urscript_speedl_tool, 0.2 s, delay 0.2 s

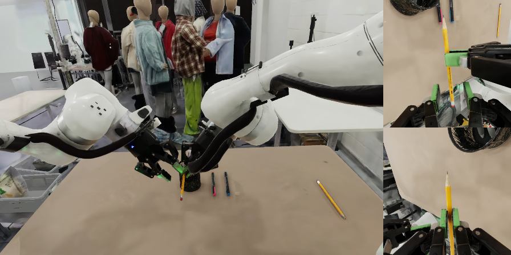R -45 420 570, -61 79 3, 79 62 -3, 6. L -78 394 529, 62 79 -3, 79 -62 -4, 37. Camera 579, -3 43 90, 100 7 0

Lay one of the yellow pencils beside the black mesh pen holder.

speedl(in_tool([0.000, 0.000, 0.000, 0.00, 0.00, 0.00]), a=5) # right
rq_move(255) # right
speedl(in_tool([0.001, -0.003, 0.044, 0.00, 0.00, 0.00]), a=5) # left
rq_move(139) # left
